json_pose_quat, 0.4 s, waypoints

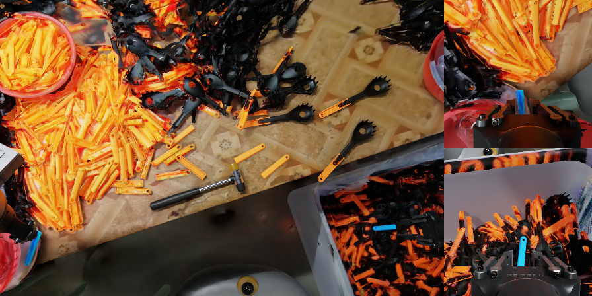R 343 -423 -242, -8 41 -91, 98 18 0, 30. L 347 459 68, -26 13 -96, -43 -90 0, 23. Camera 407 82 736, 17 0 -99, 1 -100 0
{"right": {"position": [0.343, -0.423, -0.242], "rotation": [0.166, -0.626, -0.750, -0.138], "gripper": 0.030}, "left": {"position": [0.347, 0.459, 0.068], "rotation": [0.034, -0.964, 0.219, 0.145], "gripper": 0.023}}

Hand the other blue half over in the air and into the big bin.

{"right": {"position": [0.343, -0.424, -0.242], "rotation": [0.166, -0.626, -0.749, -0.138]}, "left": {"position": [0.336, 0.467, 0.031], "rotation": [0.033, -0.965, 0.215, 0.144], "gripper": 0.022}}
